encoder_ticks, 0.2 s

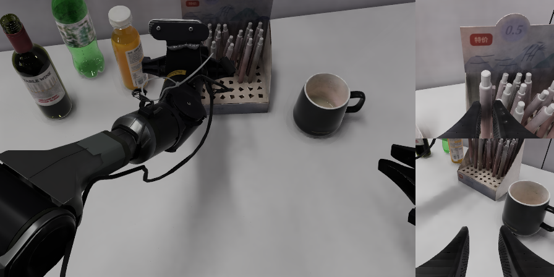R joints -41 70 -13 -96 -65 40, 244 -259 169, 74 57 -36, 61 -79 -1, 25. L joints -42 123 -83 -69 -29 54, 505 -3 155, 90 -20 -38, -21 -98 2, 10. Camera 13 38 697, 49 -7 -87, -13 -99 0
1582,2845,1904,957,1306,2506,25,1568,3452,1101,1266,1723,2663,10

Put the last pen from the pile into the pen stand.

1582,2845,1904,957,1306,2506,25,1574,3461,1096,1268,1721,2665,0
